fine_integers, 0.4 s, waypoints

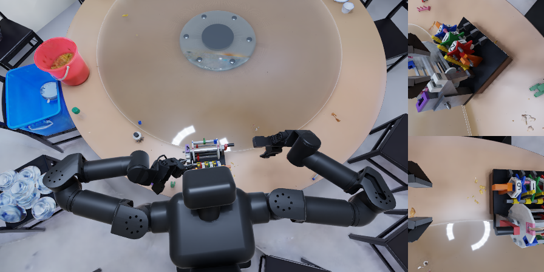R 261 -296 234, 1 28 -96, 100 0 1, 43. L 226 88 240, 28 -47 -84, 73 67 -13, 29. Camera 10 4 1258, 33 -1 -94, -9 -100 -2
26082,-29594,23449,-20753,-20686,-3089,4266,22580,8826,23967,10084,24404,-4678,2877

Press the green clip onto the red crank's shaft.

25842,-31204,22098,-20892,-20821,-2806,4378,16548,16385,12928,4764,27555,-2111,2972
